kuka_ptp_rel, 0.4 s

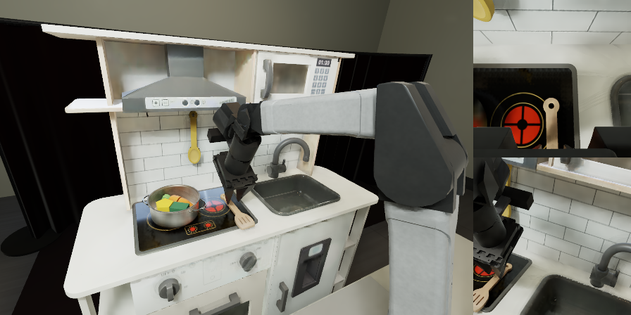R joints 14 105 93 -47 8 11, 419 91 33, 52 -1 -86, 1 -100 2, 27. Camera -28 305 354, 83 -40 -38, -42 -91 5

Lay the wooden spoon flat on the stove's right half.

PTP_REL {A1 4.96, A2 -13.05, A3 -22.78, A4 32.25, A5 11.76, A6 -1.25}
GRIP(44.8)
